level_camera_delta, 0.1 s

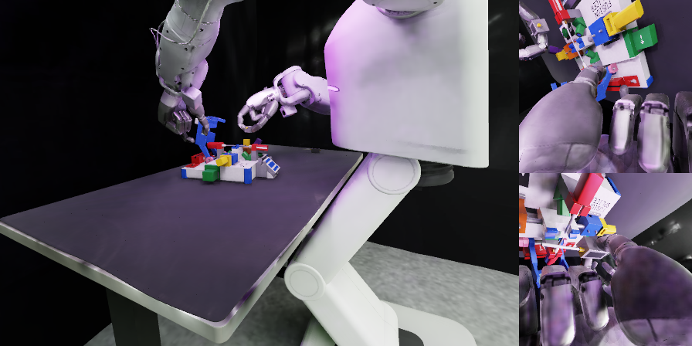R -32 88 873, -29 86 -43, 88 5 -48, 16, tips -36 -83 196, -34 -105 195, -18 -75 99, 1 -78 90, 19 -87 80. L -183 102 794, 48 83 29, -88 47 12, 35, tips -46 74 198, -44 118 198, -17 75 101, 3 76 93, 21 82 84. Camera 243, 0 26 97, 100 0 0

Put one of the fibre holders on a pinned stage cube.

R495502495500498500484t500500500i500500500 L500500500500500500502t500501500i500500500r500500500
